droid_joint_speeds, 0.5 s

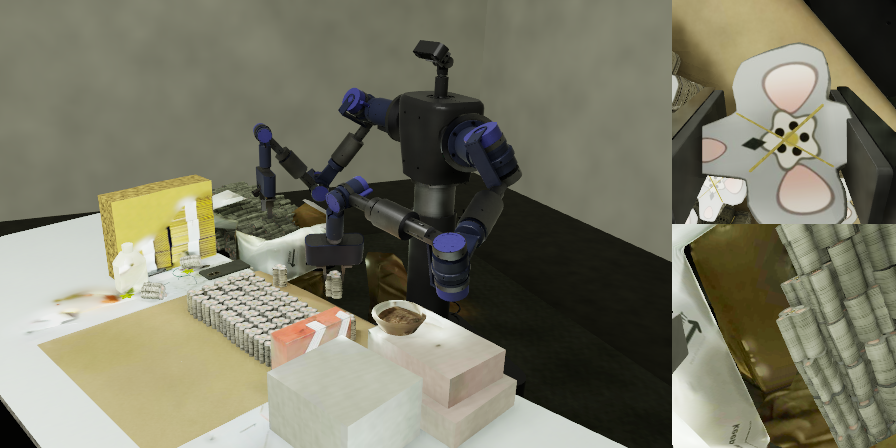R joints 119 -68 -68 -104 13 138 -5, 422 -483 131, 1 -2 -100, 1 -100 2, 90. L joints 31 40 -25 -110 -89 75 38, 404 249 158, -13 -41 -90, -95 30 0, 40. Camera 942 1735 904, -32 -88 -34, -94 34 0

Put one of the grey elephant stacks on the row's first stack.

[0.00, 0.00, 0.00, 0.00, 0.00, 0.00, 0.00, 0.00, 0.05, -0.09, -0.01, -0.04, -0.01, -0.03, 0.05, 0.63]
